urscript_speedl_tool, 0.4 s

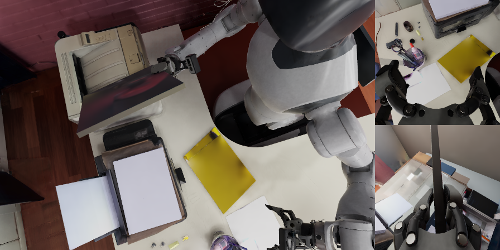R -94 758 348, -17 -75 -64, -32 -57 76, 18. L 255 836 -154, -81 59 2, 4 2 100, 121. Camera 1193, 0 98 22, 100 0 0

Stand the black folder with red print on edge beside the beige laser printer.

speedl(in_tool([-0.021, -0.010, 0.055, -0.07, -0.04, 0.16]), a=5) # right
rq_move(255) # right
speedl(in_tool([0.000, 0.000, 0.000, 0.00, 0.00, 0.00]), a=5) # left
rq_move(0) # left
